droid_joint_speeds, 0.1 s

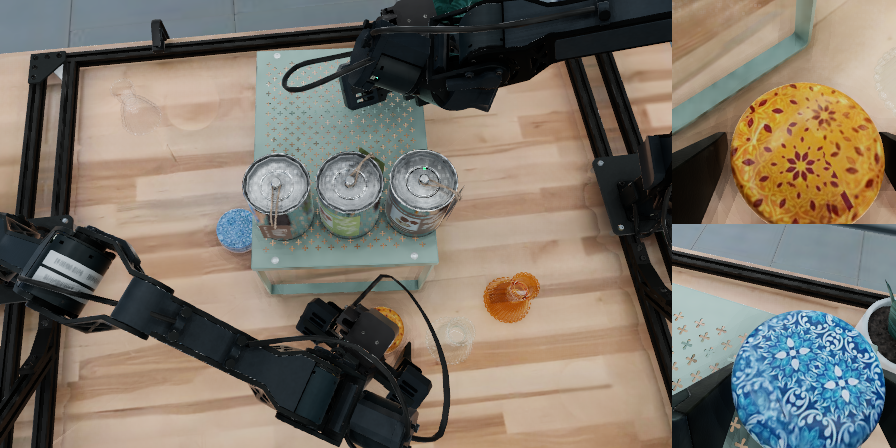R joints -9 100 78 -44 39 58, 180 -93 172, 69 18 -71, 26 -97 0, 64. L joints -31 138 104 -39 -45 -71, -151 -39 20, 51 -50 -70, -69 -72 1, 79. Camera -263 24 775, 35 -2 -94, -10 -99 -2

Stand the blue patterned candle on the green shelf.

[0.00, 0.00, 0.00, 0.00, 0.00, 0.00, 0.66, 0.00, 0.00, 0.00, 0.00, 0.00, 0.00, 0.06]
